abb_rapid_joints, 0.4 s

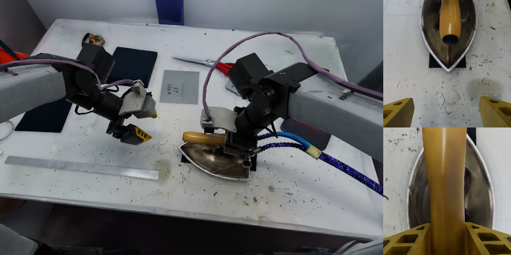R joints 30 100 75 -55 -14 -51, 284 -98 102, 1 30 -96, 99 -12 -2, 28. L joints -15 104 74 -51 47 77, 313 103 124, -8 -73 -67, -99 10 1, 60. Camera 51 -10 600, 48 1 -88, 2 -100 0
T_ROB_R: MoveAbsJ [30.2,100.3,74.8,-55.0,-14.4,-51.5], vmax, fine, tool0;
T_ROB_R: g_MoveTo 27.5;
T_ROB_L: MoveAbsJ [-14.9,104.0,73.9,-50.8,47.1,76.7], vmax, fine, tool0;
T_ROB_L: g_MoveTo 59.6;

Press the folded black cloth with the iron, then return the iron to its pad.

T_ROB_R: MoveAbsJ [29.8,100.7,78.9,-57.6,-15.6,-52.2], vmax, fine, tool0;
T_ROB_R: g_MoveTo 0.0;
T_ROB_L: g_MoveTo 60.3;
